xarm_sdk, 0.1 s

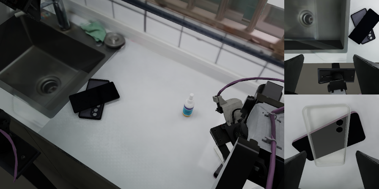R 335 -306 56, 14 8 -99, 81 -58 7, 87. L 270 352 315, 49 0 -87, 0 -100 0, 87. Camera -59 -235 769, 48 31 -82, 55 -84 0
right.set_servo_cartesian([335.1, -306.4, 55.5, 176.0, -8.7, 54.9])
right.set_gripper_position(850)
left.set_servo_cartesian([270.5, 352.0, 315.2, 179.9, -29.1, -0.1])
left.set_gripper_position(850)

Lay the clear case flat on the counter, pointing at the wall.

right.set_servo_cartesian([335.6, -306.3, 53.7, 175.8, -8.8, 54.9])
left.set_servo_cartesian([270.5, 352.0, 315.3, 179.9, -29.2, -0.1])
